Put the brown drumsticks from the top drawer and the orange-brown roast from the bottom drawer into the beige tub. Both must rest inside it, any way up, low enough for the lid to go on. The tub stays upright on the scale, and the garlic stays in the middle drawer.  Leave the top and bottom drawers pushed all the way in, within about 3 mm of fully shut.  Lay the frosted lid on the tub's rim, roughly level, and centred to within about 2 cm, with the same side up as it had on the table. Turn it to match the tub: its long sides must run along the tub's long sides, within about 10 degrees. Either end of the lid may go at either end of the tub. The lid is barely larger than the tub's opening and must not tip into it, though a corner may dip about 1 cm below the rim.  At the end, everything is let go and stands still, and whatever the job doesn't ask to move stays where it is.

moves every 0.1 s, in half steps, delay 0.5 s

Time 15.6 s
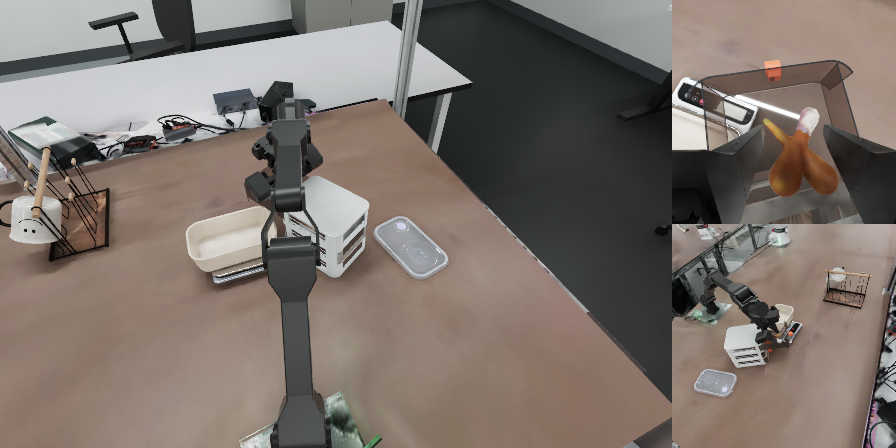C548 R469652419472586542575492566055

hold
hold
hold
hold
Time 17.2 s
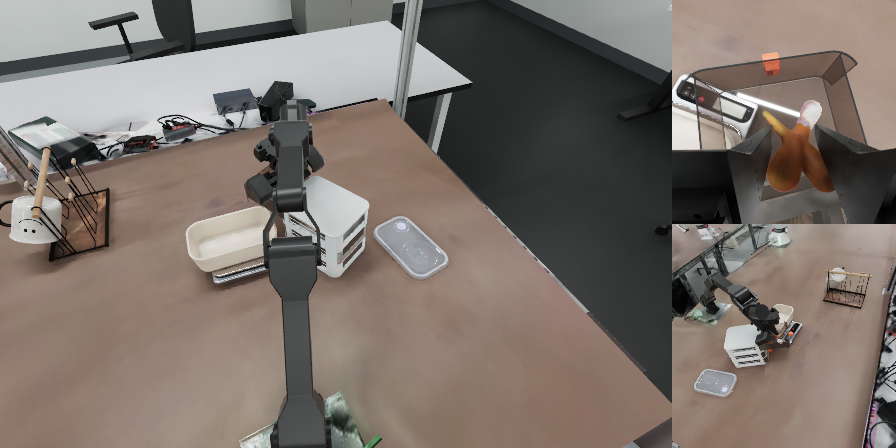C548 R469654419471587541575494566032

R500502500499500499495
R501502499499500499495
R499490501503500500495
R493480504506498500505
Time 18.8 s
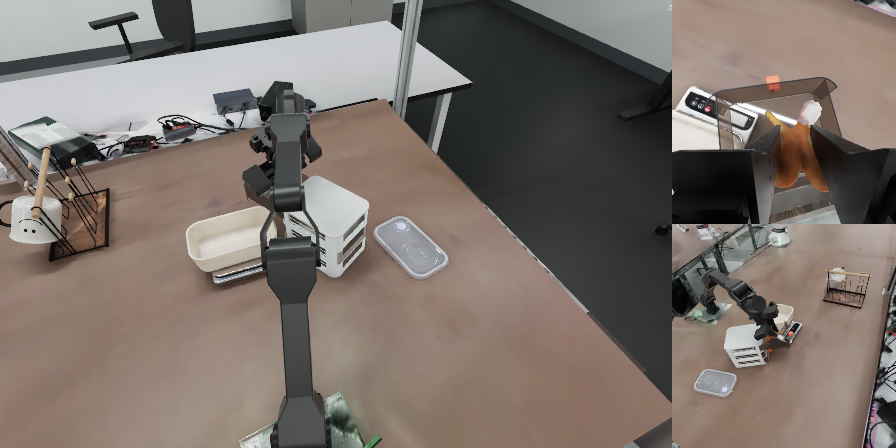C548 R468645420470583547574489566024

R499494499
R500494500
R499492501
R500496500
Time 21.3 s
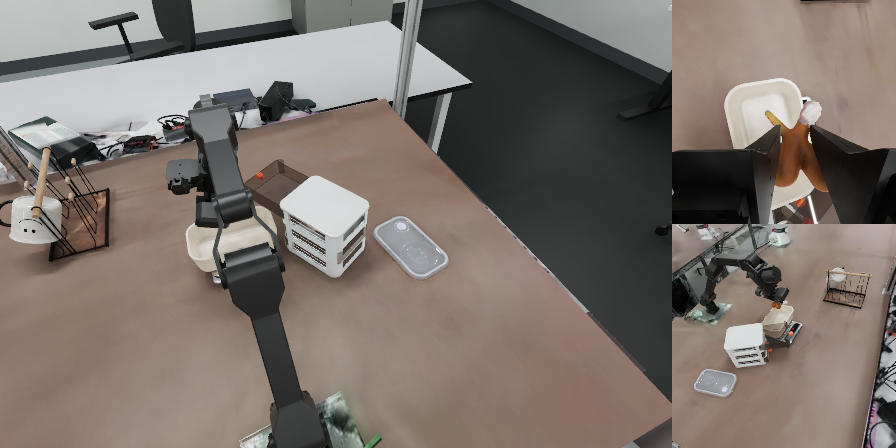C548 R434640386462591513482478596024

R499512499497496500500
R499524499493494498500
R497532497492492497500
R499534496493492498500
R496530496494492497500
R497524497494494497500
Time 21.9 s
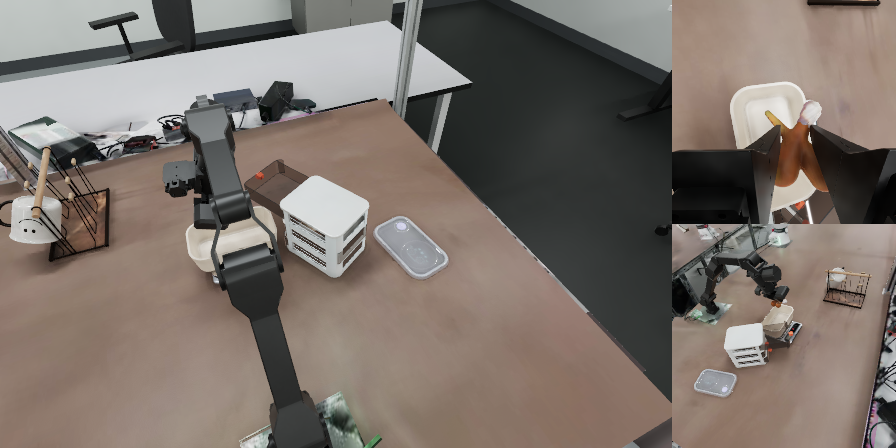C548 R434640385462592513481478596024

R499522499496494498500
R499528496493494498500
R497532494493492498500
R497530497493492498500
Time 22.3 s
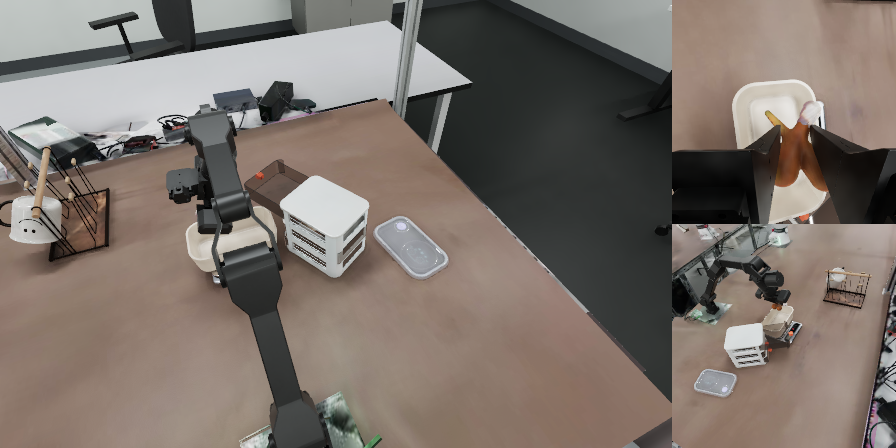C548 R433646385463593506476484596024

R497530497493492498500
R497524497494494497500
R499522499
R499522499496498498500
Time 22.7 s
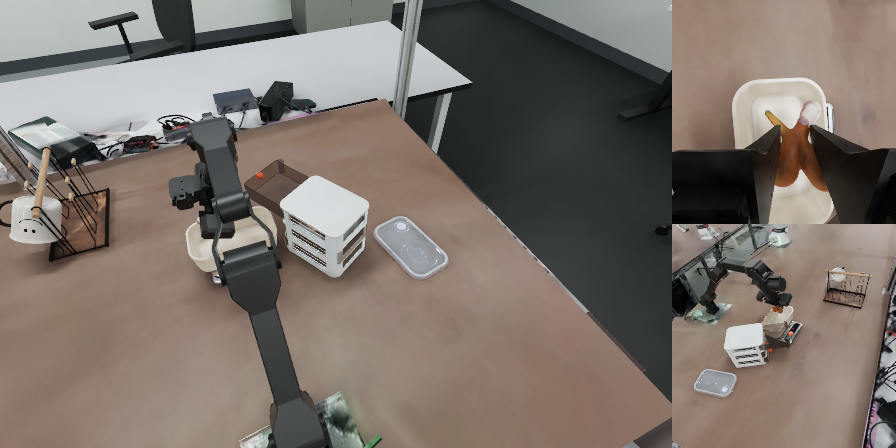C548 R433652384464593500471488595024

R500524500
R500524500496498498500
R500522500496498498500
R499518499
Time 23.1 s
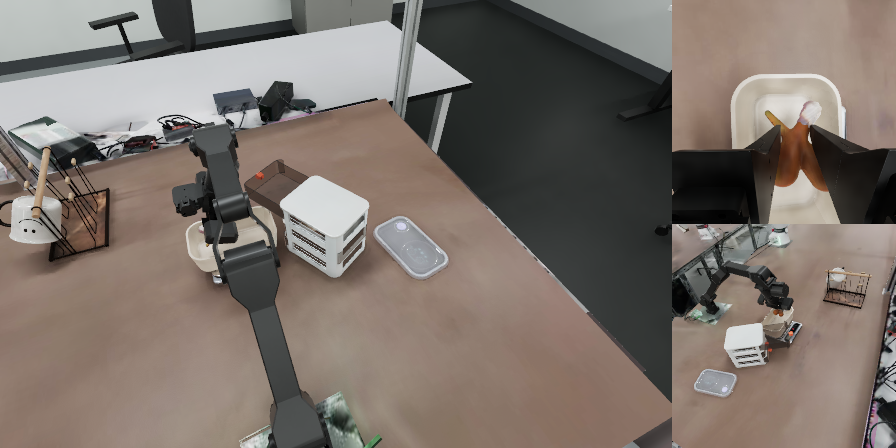C548 R433657384465594496467492594024

R501514499496500498500
R501514499
R499514499
R499514499497498500500
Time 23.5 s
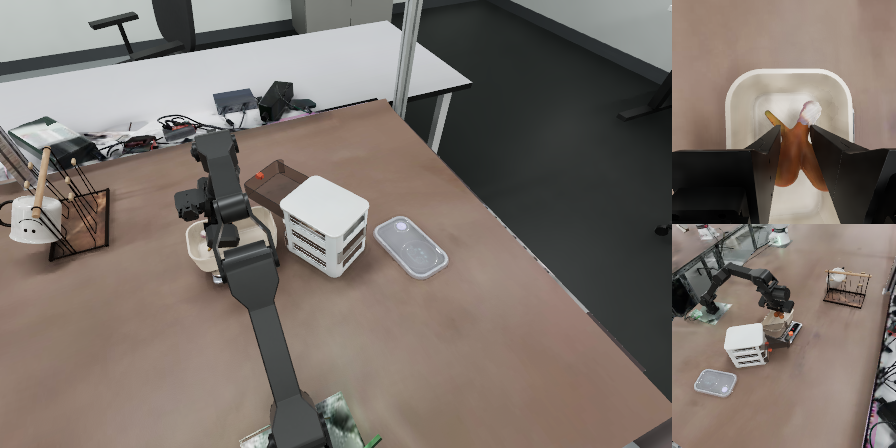C548 R433661383466594493466495594024

R500512500
R499510499497498500500
R501512499
R500510500499500499500
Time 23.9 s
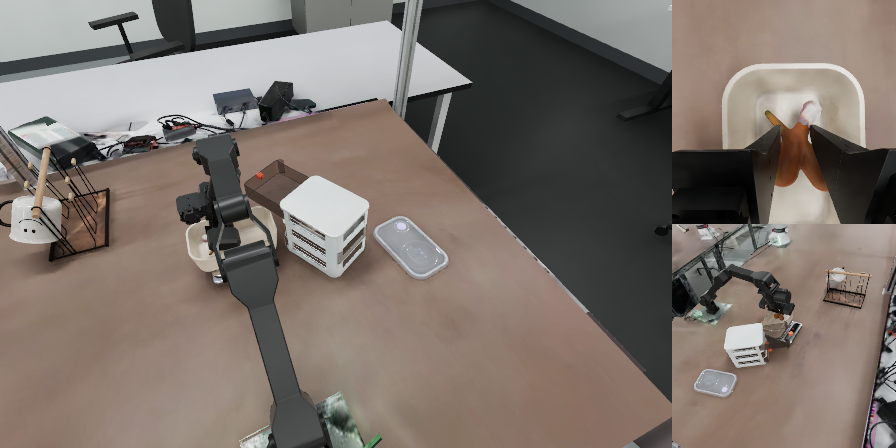C548 R433664383467594492466496594024

R501512499
R500510500497500497500
R499510499
R499508501
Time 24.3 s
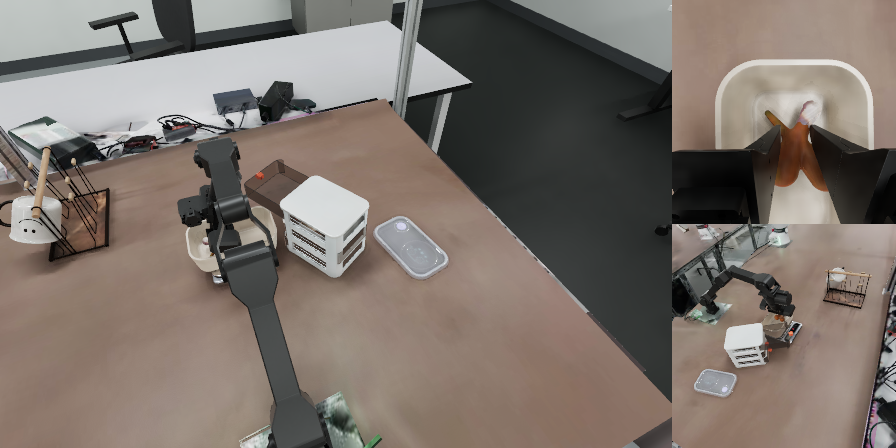C548 R433665383467594490465498594024

R500512497497498500500
R500512500
R500510500
R500504497
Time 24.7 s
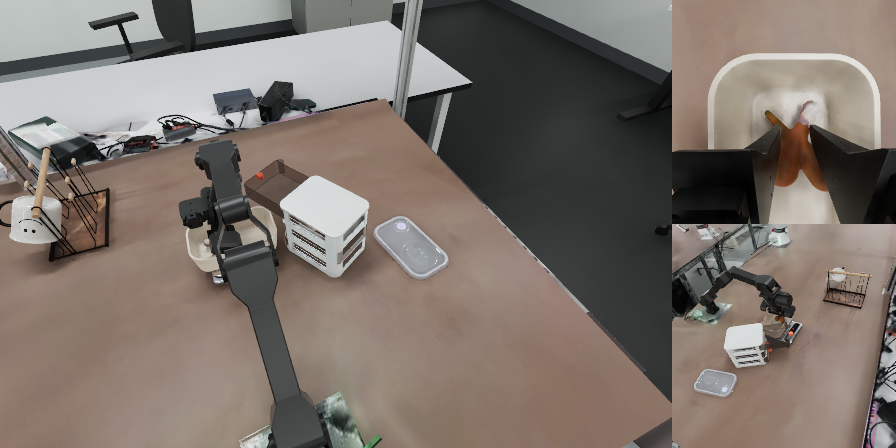C548 R433667383468594489465499594024

R500502497
hold
hold
hold
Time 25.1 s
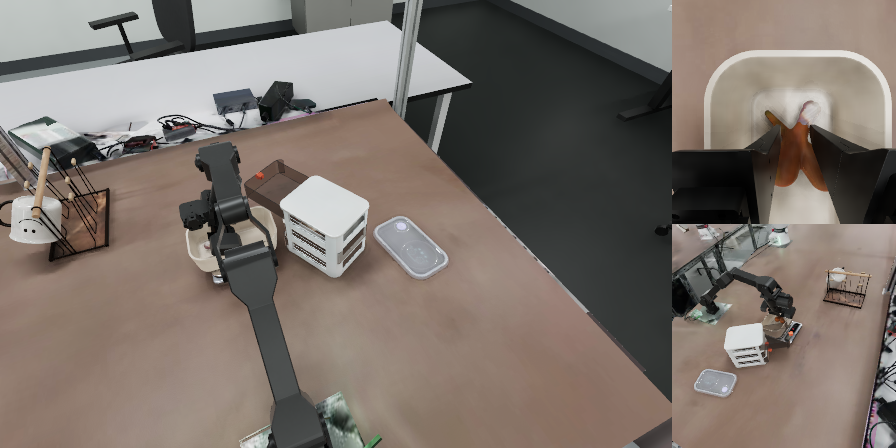C548 R432669383468594488464499593024

R501502501499500499540
R500502500499500499540
R500500500499500501540
R501502499500500500521
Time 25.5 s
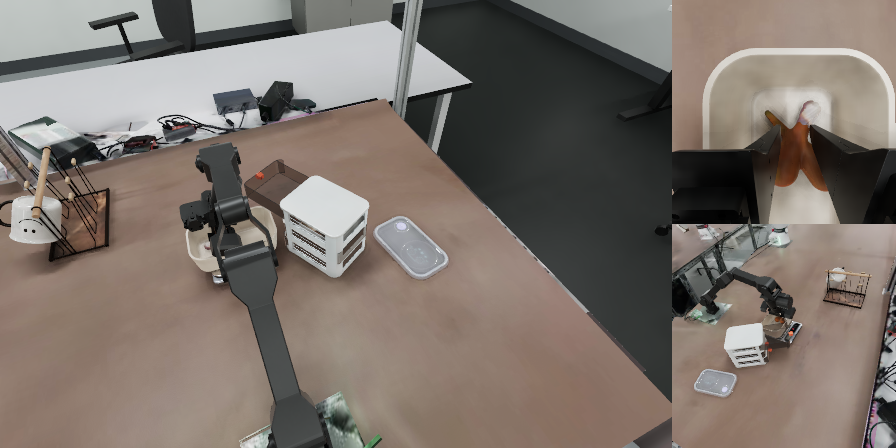C548 R433669383468594488464500593024

R499500501500500500505
hold
hold
hold
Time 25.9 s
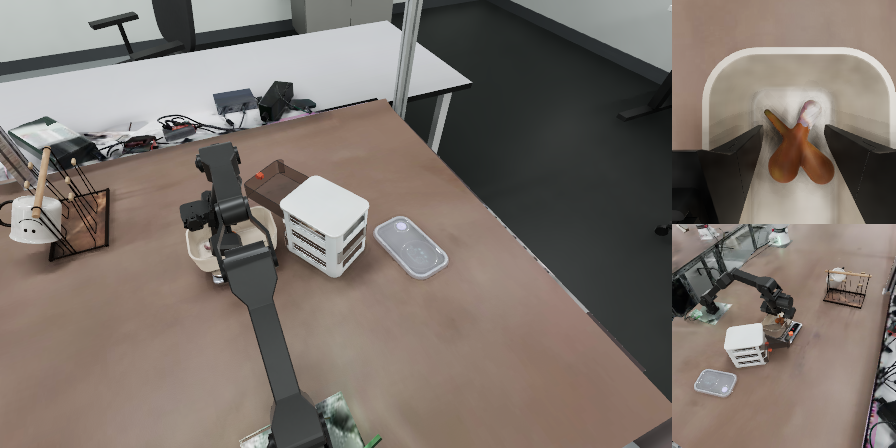C548 R433669383468594487464501593073

hold
R500500497500504500500
R496500493
R496500490500506500500
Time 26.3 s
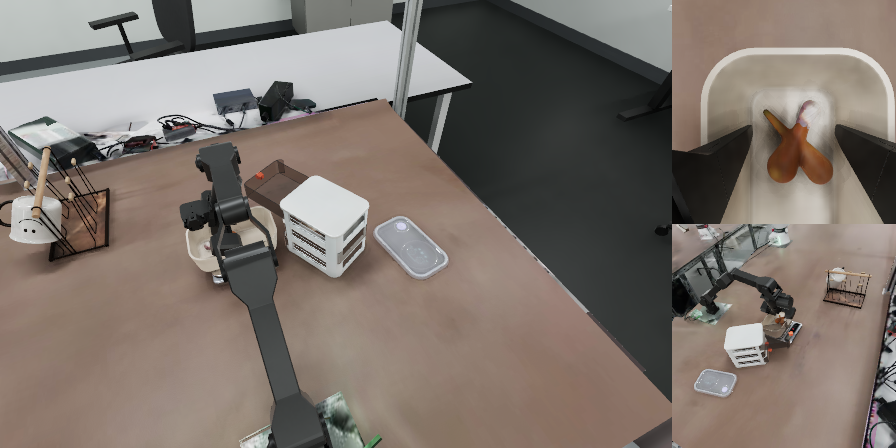C548 R433669383468594487464500593077

R497498494
R500500494500506500500
R497500494500508500500
R496500493500508500500
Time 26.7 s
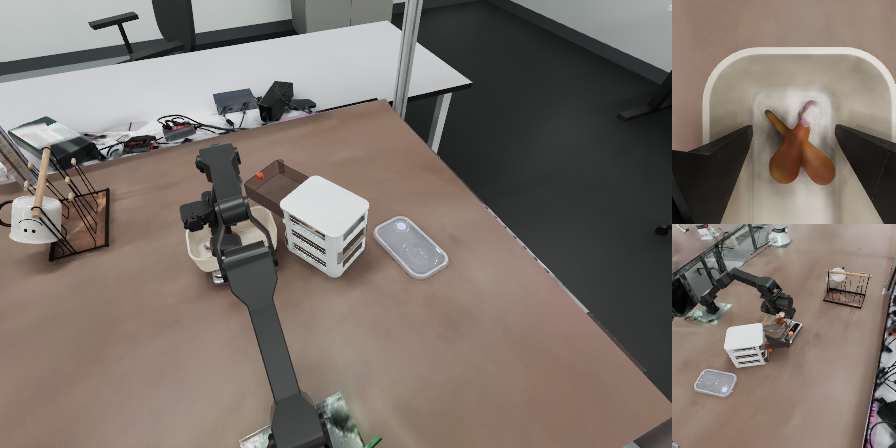C548 R432669382468594488466500594077

R497500494500506500500
hold
hold
hold
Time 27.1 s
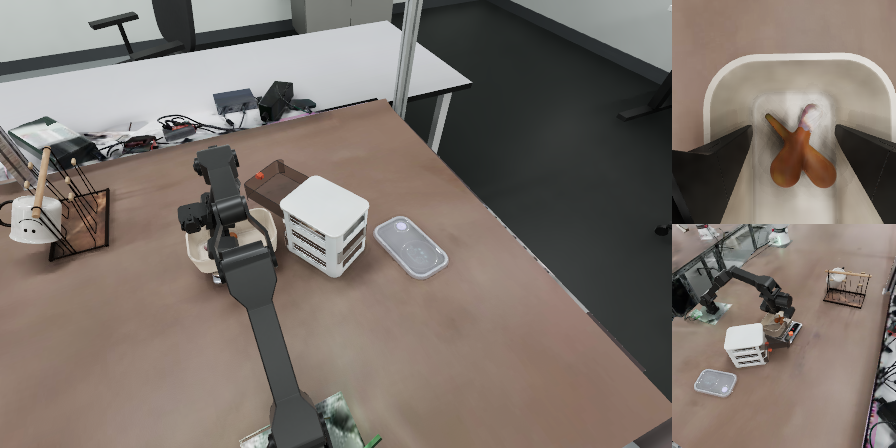C548 R432669381468594489469500595077

hold
hold
R500500500499500499505
R499502499499500499505
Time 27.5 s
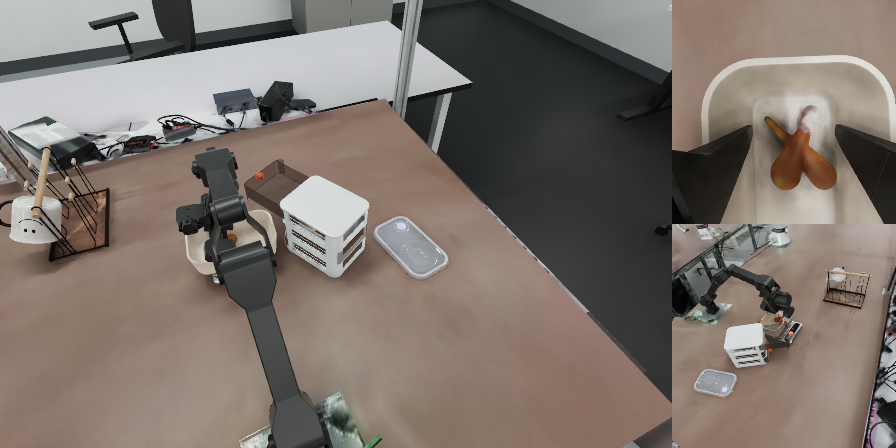C548 R431669380467594490471500596077

hold
hold
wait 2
R497500500500502500500
R494500497500504500500
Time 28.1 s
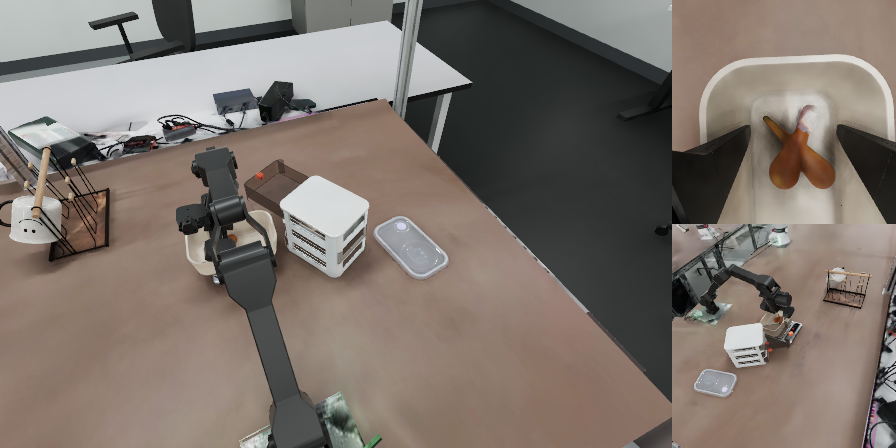C548 R431669380468594490472500596081

R492500497500506500500
R492500497500506500500
R494500497
hold
R500494500500500500495
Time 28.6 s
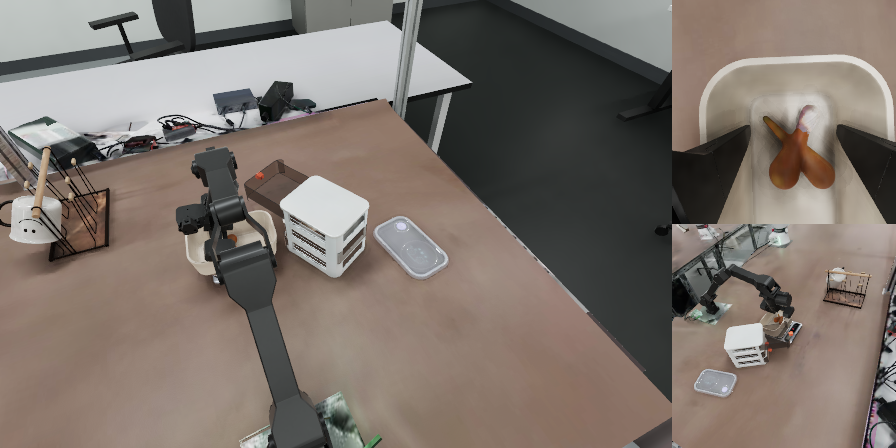C548 R431669380468594491473500596081

R500488500500500500495
R499478501501500501490
R500472500500500500490
R500470500500500500490
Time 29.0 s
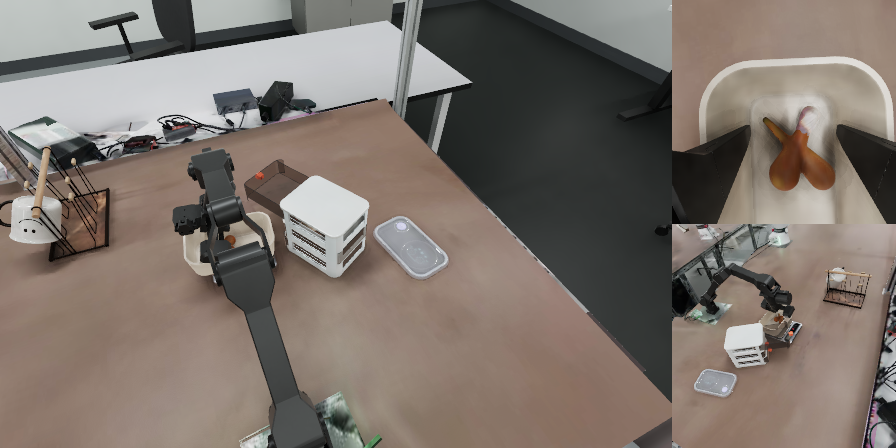C548 R430669380468594491475501597080

R500500500
R500500500500500500496
hold
R499492501
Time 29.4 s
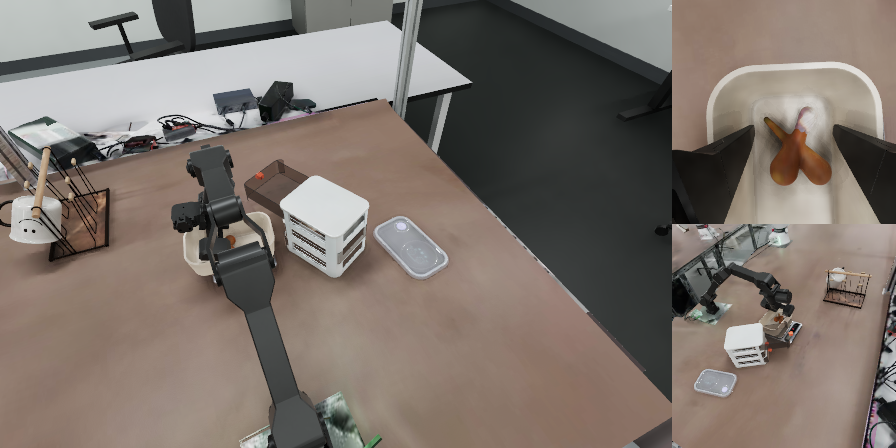C548 R430665380467594492475500597058

hold
hold
hold
hold
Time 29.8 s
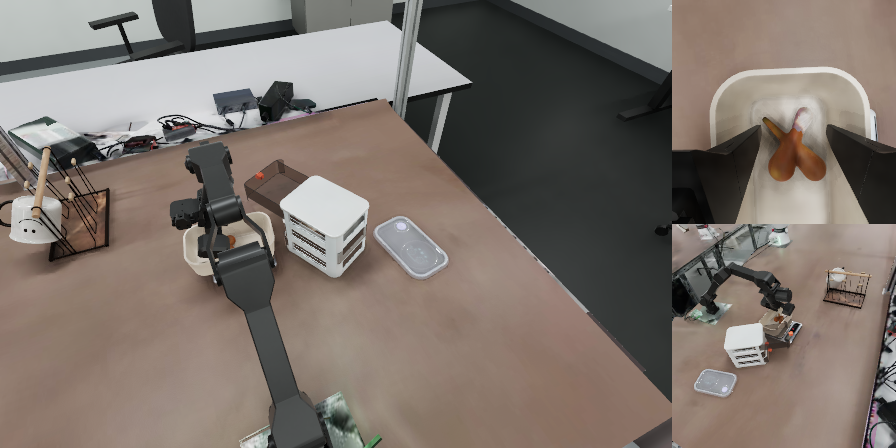C548 R430664380468594491475501597057

R500488500
R501476499
R501474499
R501474501503502500495
R500474506507504502495
R500472506508504500490
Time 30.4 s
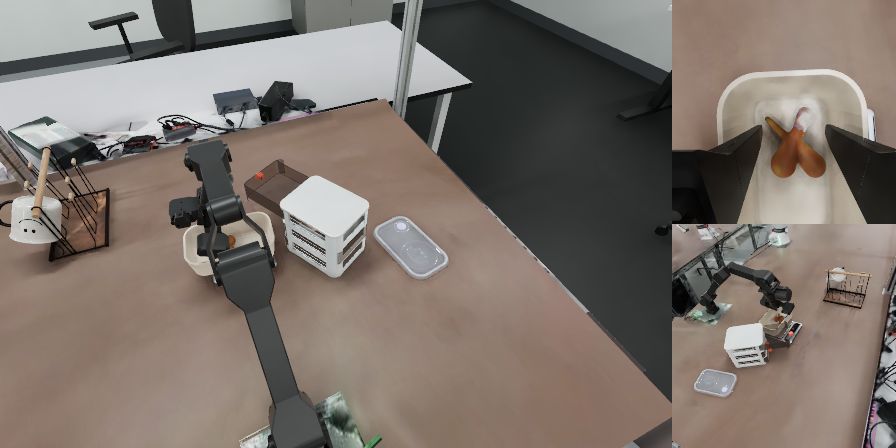C548 R430663380468594492475500597059

R500472506508502500490
R500472506508502500490
R501472504508502500490
R501472504510504499490
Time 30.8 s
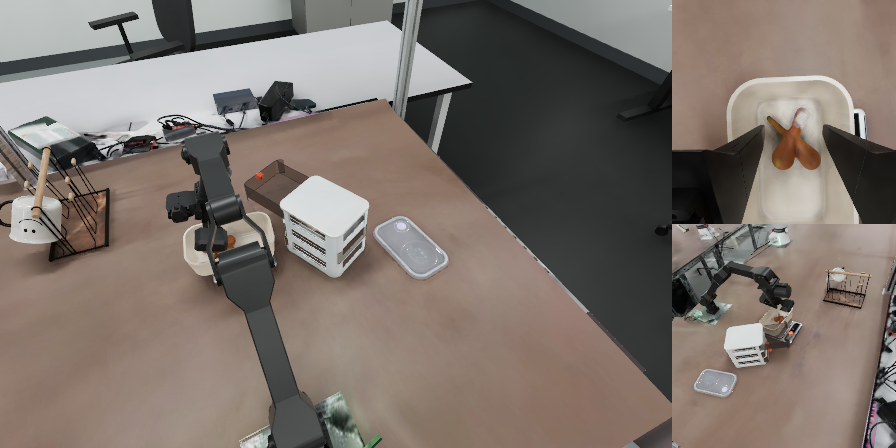C548 R430657381467594494476497597049

R500472506510504499490
R500474506508504500490
R501484504504502502490
R500494500
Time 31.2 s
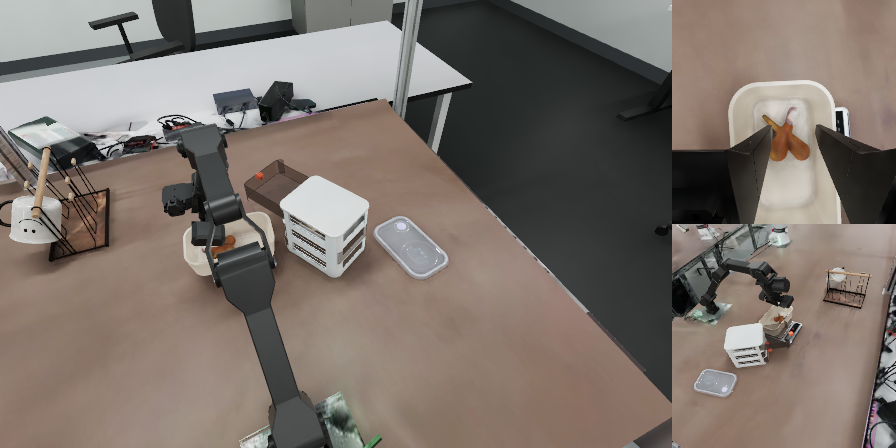C548 R430652382467594500478492597027

R501498501500500500492
hold
hold
R500500500500500500506
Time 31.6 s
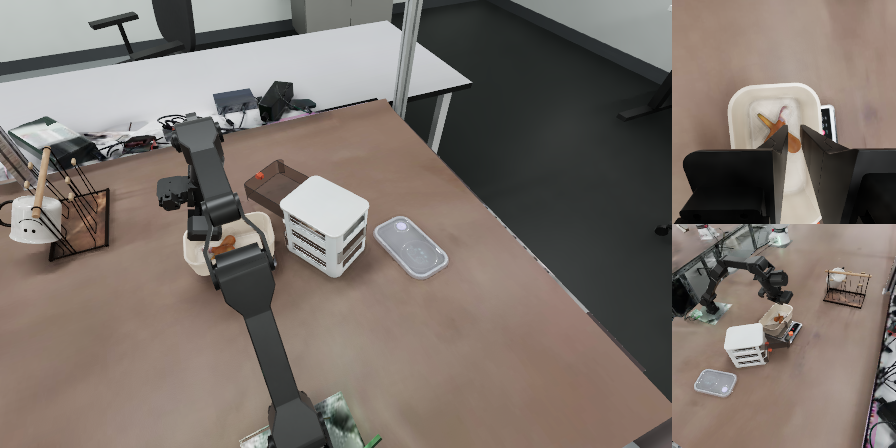C548 R430648383467594506479487597016

hold
hold
hold
R500502506501504499500
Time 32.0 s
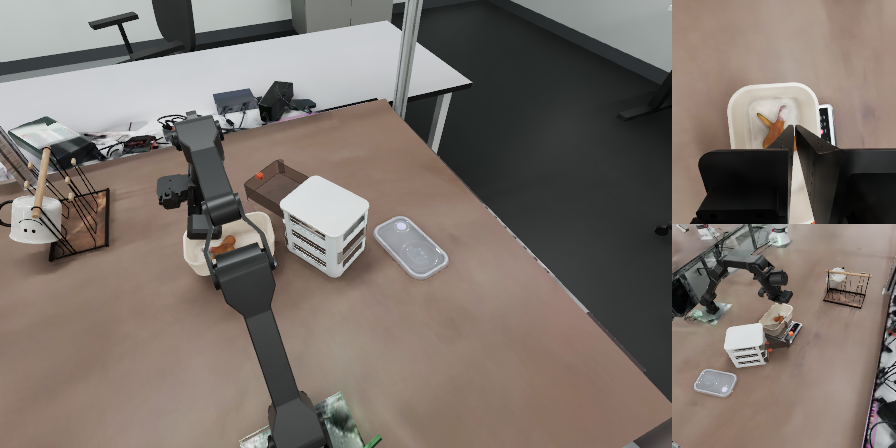C548 R430648383467594505479487597006

R505506523506512497500
R511512547513524493500
R515518570517536492500
R522518589523548492500
R526512599528556496500
R531506605534562499500
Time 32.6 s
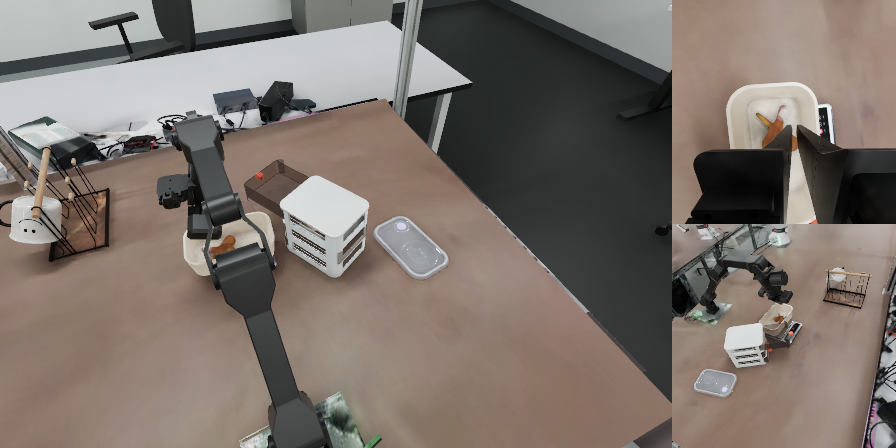C548 R430648386469594510484485598005

R535500606537564504500
R540496602538566509500
R540488594539566513500
R538484582538560514500
